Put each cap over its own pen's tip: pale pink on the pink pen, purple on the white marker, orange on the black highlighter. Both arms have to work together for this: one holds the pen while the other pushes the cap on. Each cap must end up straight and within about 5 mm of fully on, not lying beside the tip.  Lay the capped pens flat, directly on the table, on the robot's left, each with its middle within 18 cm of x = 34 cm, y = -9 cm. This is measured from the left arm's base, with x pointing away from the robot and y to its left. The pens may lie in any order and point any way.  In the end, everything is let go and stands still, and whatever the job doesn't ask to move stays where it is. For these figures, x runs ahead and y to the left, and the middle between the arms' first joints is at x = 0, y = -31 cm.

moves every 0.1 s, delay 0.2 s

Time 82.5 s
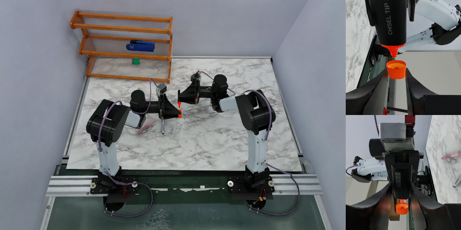C561 R504697381400500501500600501026 L508697360600500502500400501024

hold
R500498500 L500500504
R500498500 L500500508
R500498500 L500500511
R500498500 L500502511
R500498500 L500506508
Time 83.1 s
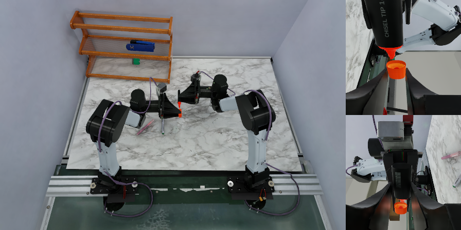C561 R504697381400500501500600501026 L508696362600500502500400500024

R500498500 L500509508
R500498500 L499511508497501501490
L499512509497501501490
L500513506496501501490
L500513505496500501490
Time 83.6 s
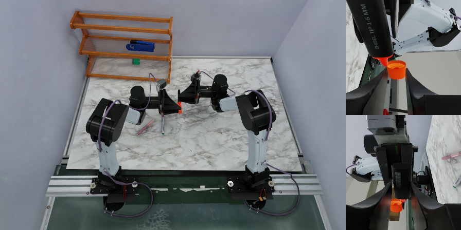C561 R504696381400500502500600501026 L508694364600499501499400497024

L500513505496499501490
L499512505496499501490
L500512505496498501490
L500512505496498501490
L500511505496498501490
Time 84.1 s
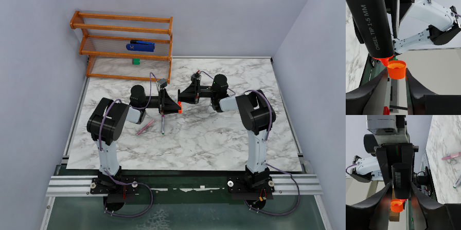C561 R504696381400500502500600501026 L508694364600499499499400497024

L499508505497498501490
L500501502
R500503500 L501498499
R500503500 L501497498
R500503500 L501497498
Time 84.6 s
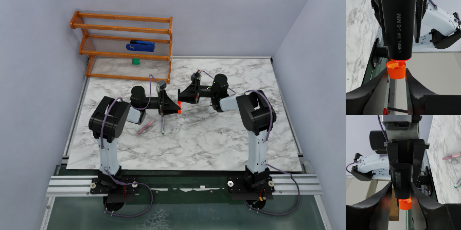C561 R504695381400499502499600502026 L507698366600500502500400501024

R500503500 L501497498
R500503500 L501497498
R500503501 L501497498
R500503501 L501497498
R500503500 L501497499
R500502500 L500497499
R500504500 L500496499
R500505501 L500494500
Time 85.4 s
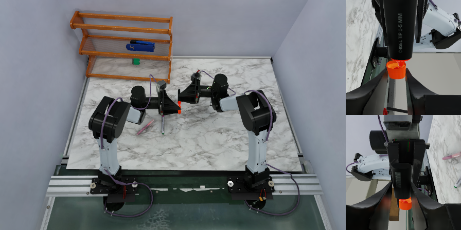C561 R504696381400499502499600502026 L507698366600501502501400502024

R500505501 L500495500
R500505501 L500496500
R500505501 L500499503
R500505501 L500500505
R500505501 L500500508
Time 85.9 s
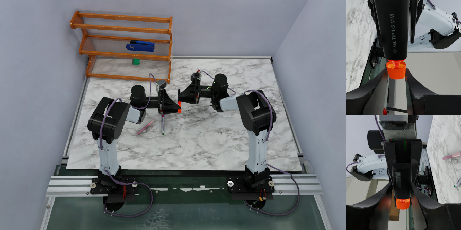C561 R504695381400499501499600502026 L507697366600501502501400501024

R500505501 L500502509
R499506497499498500490 L499502514500499500490
R498506494499497499490 L498502520501496499490
R497508481499491499490 L495501531502490499490
R495509468499485498490 L492498542503484498490
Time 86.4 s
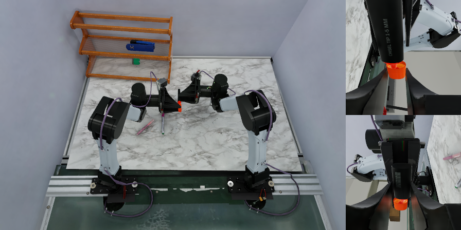C561 R504696381400499502499600500026 L508696367600501499501400502024

R494510457498480498490 L488495552504478497490
R493512447497475498490 L486492559505474497490
R494512447496475496490 L487492558507474501490
R494511448495476493490 L487493557507474505490
R494511448495476493490 L487493555507475505490
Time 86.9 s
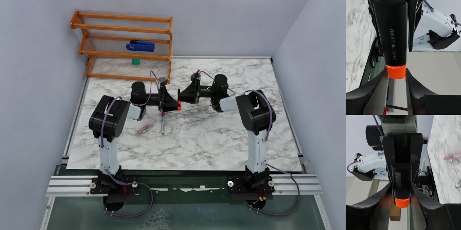C561 R504695381400499502499600501026 L507696369600501499501400502024

R495507448496476495490 L488490552508475503490
R495505449500476502490 L488485551508476493490
R495507450502477507490 L487484550506476484490
R495507450502477507490 L487484550506476484490
R495512449500476504490 L487488548504476487490
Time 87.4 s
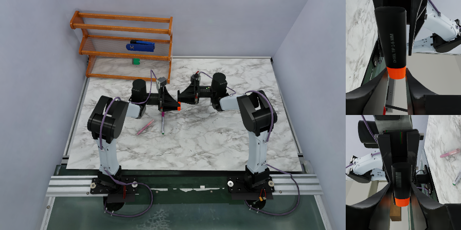C561 R504696381400501502501600500026 L507697370600503500503400503024

R496505447500475499490 L487483547506475494490
R496500446501475496490 L488481548508474500490
R497502457501480495490 L491486537506479501490
R498500466502484495490 L494487529506483500490
R499501473503487497490 L496490523506486499490
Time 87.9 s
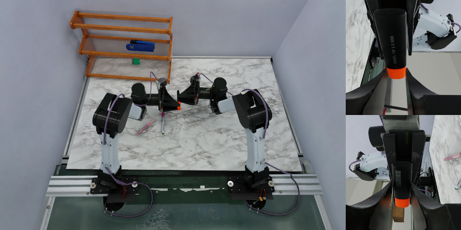C561 R503697382400497503497600498026 L507698370600500499500400504024

R498505473501487497490 L497494523505486499490
R499504479501489497490 L498495518504489499490
R500503483501491498490 L499495514504491499490
R501502486501493498490 L499495511504492499490
R501501489502494498490 L500495508504493499490
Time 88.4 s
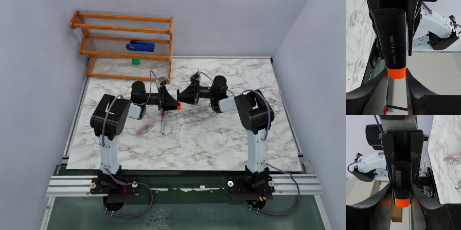C561 R503697381400499503498600498026 L507698370600501499501400503024

R501500492502495498490 L500495505503495499490
R502500495502497499490 L501495502503496499490
R503499497502498499490 L502496499503497499490
R503498499 L502496497503498499490
R503499499 L501496498503498499490
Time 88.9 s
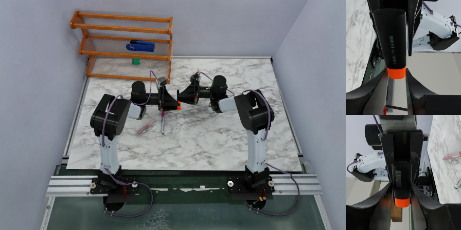C561 R503697382400499502499600498026 L507698370600501500501400503024

R503498499503499499490 L501496499503498499490
R503499499 L501497499503498499490
R503499499 L501497499503498499490
R503500499 L501497499503498499490
R503499499 L501497499503499499490
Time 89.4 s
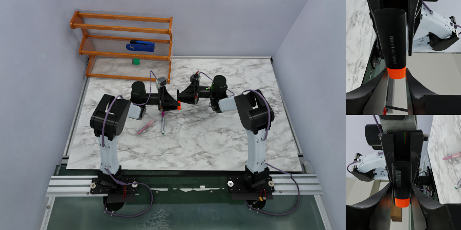C561 R503697381400499502499600499026 L507698370600501501501400503024

R503499499 L500496499503499499490
R503498500 L500495500503500499490
R502498500 L500495500
L500496500
L500497501
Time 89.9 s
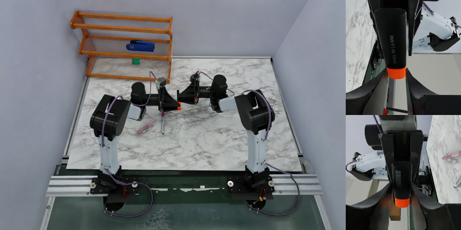C561 R503697381400499501499600501026 L507697370600501501501400502024

L500498501
L500498501
L500498501
L500498501
L500498501
L500498501
L500498501
L500498501
L500498501
R500501500499500500518 L500498501
R500501500499500500518
R500501500499500500517
L500503499
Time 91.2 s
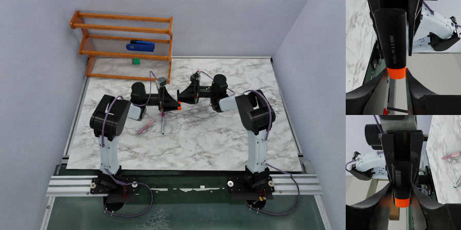C561 R504697380400500500500600502041 L507696370600500502500400499024

L500505499
L500504499
L499505499
L499504499
L500504499
L500504499
L500504499
L497506500498498502490
R500500501 L494508501497495503490
R502500500 L487513504496490506490
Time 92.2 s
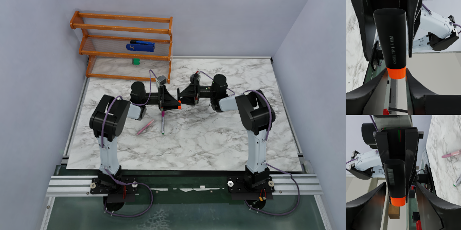C561 R504697380400500500500600501043 L507696370600500502500400499024

R503501500 L481518506496484509490
R504501500 L474524509495480514490
R505501501 L472528511495478518490
R507500500 L472533510494479521490
R508500500 L471537509493481524490
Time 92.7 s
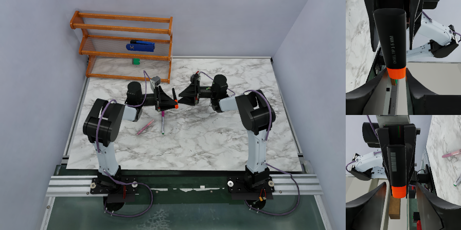C561 R504697381400500501500600500043 L501696373597509521510400500024

R509500499 L471542506491483527490
R510499499 L470545505490485529490
R512497498 L470542504490488530490
R513496497 L470537504491491530490
R515494496 L470534503491493531490
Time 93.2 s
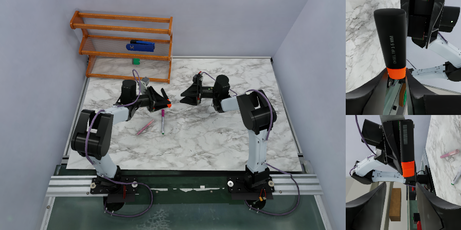C561 R507698382400500503500600499043 L493703377586534538533406509024

R516492496502498500500 L470534500491495532490
R517490495503498500500 L470533498490498532490
R518486495503497500500 L469533496489500533490
R519483495503497500500 L470534494488502533490
R519480494504497501500 L470538492485504533490
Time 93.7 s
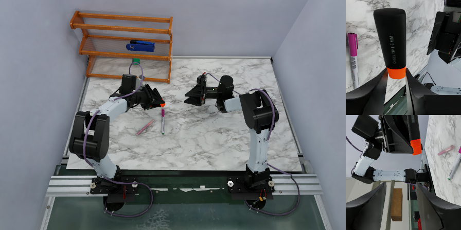C561 R513700382400501503500600497043 L484708382567561542561422517024

R520478494504497501500 L470543489483506533490
R520479493504497501500 L471542486481508533490
R520478493504497500500 L473538485481511532490
R521476493504497500500 L472535484481512531490
R521475493504497500500 L472533483480514531490
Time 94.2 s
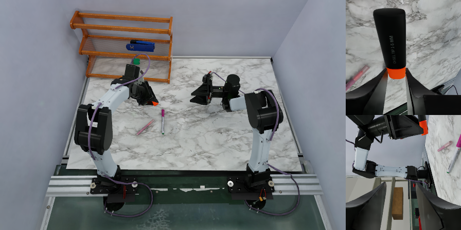C561 R520697383400500503500600497043 L475714386542584534584450521024

R521477493504497500500 L471533481478515530490
R520481493503497500500 L472532481477516529490
R519482492502497500500 L471531479477517528490
R517483492501497500500 L474533477478515524490
R515482492501497500500 L477534476480513520490
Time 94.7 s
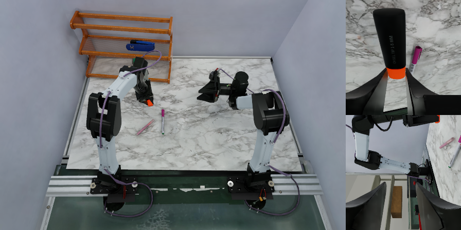C561 R528693383400500503500600500043 L468721389516597518597481514024

R513481493502497500500 L483534477483510514490
R512481493503498500500 L488533479487508510490
R510482493503498500500 L492528482490506507490
R509482493503498500500 L495524483491505505490
R507484493503498500500 L496523483491504504490
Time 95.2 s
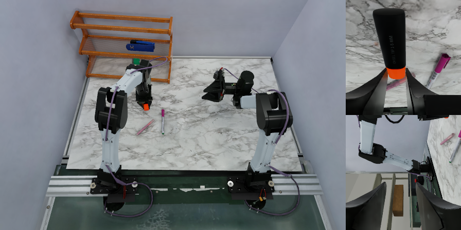C561 R533691383400500503500600498043 L464729387503600507600496507024

R506485493503498500500 L497523482491503503490
R504486494503498500500 L496522482490503503490
R503486494503498500500 L497520482490503503490
R502486494503498500500 L497518482491503503490
R502486494503498500500 L497517482491503503490
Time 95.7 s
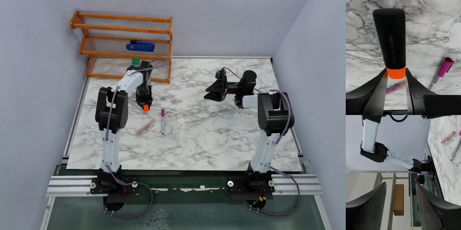C561 R534690383400500502500600498043 L463731387503600507600497506024

R502486495504499500500 L497516483491503503490
R501488495504499500500 L497515484491503503490
R501492497 L497510487493502502490
R500498499 L497504490496501502490
R500503500 L498499494
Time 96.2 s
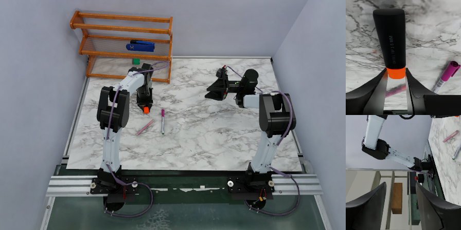C561 R535686381400500501500600502043 L463735384501600501600499504024

R500503501 L498498496
R500503501 L498499496
R500503501 L499499496
R500503501 L499498498
R500503501 L500498499
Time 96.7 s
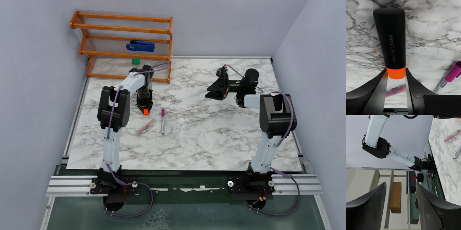C561 R535686381400500500500600502043 L463735383500600500600500504024

R500503501 L500498499
R500503501 L500498499
R500503501
R500502501
R500502501
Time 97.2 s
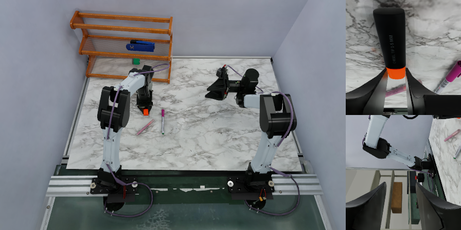C561 R535686381400500500500600501043 L463735383500600500600500504024

R500502501
R500502501
R500502500
R500502500 L500499501
L500499502
R500502500 L501499502
L501499503
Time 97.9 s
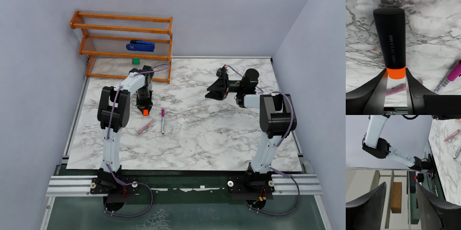C561 R535686381400500500500600501043 L463735382500600499600500504024

L501499503
L501499503
L501499503
L501499503
L501499503501500499536
L501499503501500499536
L501499503501500499534
L501499503
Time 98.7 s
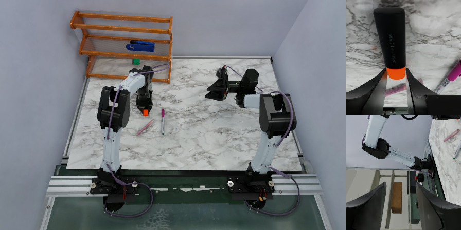C561 R535687381400500500500600501043 L463735382500600499600500504057

L501499503
L500499503
L500499503
L500499503
L500499502
L501496502
L501493501
L501480501
L500469501
L499454499
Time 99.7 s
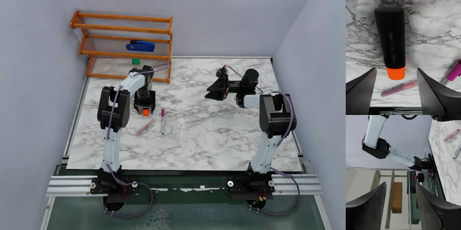C561 R535687381400500500500600501043 L463733384500600500600500504059

L499445496
L498450492
L497460488496500501500
L496478485494500501500
L496490486494500502500
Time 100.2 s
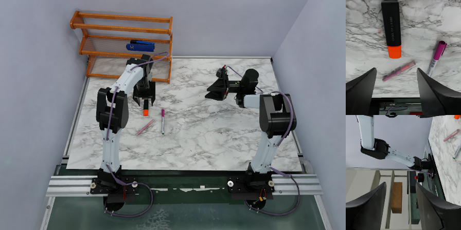C561 R535687381400500500500600501043 L464717387501600505600499503059

L497497489495500501500
L498498492497500501500
L498498495
L498498495
L498498496
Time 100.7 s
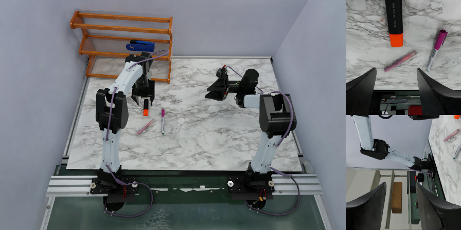C561 R535687381400500500500600501043 L463715384500600501600500504059

L499498497
L499499498
hold
hold
hold
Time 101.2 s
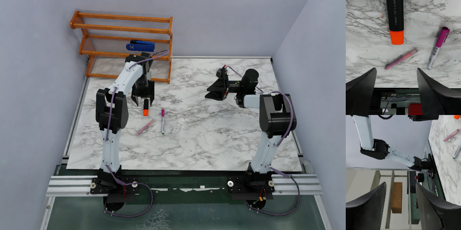C561 R535687381400500500500600501043 L463715383500600499600500504059

hold
hold
hold
hold
hold
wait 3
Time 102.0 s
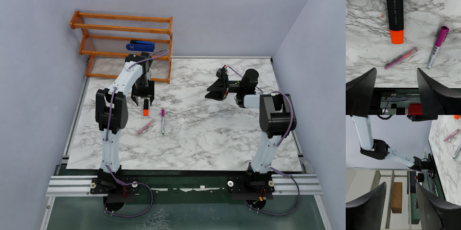C561 R535687381400500500500600501043 L463715383500600500600500504059

hold
hold
hold
hold
hold
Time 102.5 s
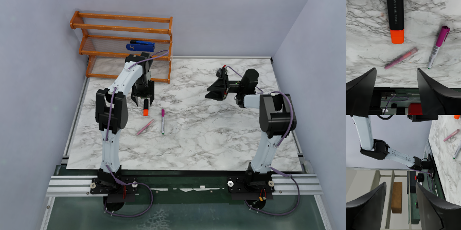C561 R535687381400500500500600501043 L463715383500600499600500504059

hold
hold
hold
hold
hold
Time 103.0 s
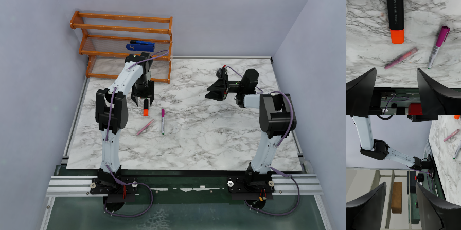C561 R535687381400500500500600501043 L463715383500600499600500504059

done
